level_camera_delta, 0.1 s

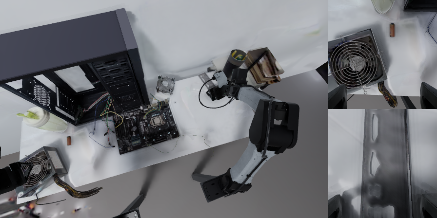R 282 757 418, -29 82 50, 87 1 49, 80. L -469 520 -2, -14 89 44, 94 -1 33, 74. Camera 771, 0 93 37, 100 0 0

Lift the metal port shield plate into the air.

R503507499498503499501 L500500500500500500500
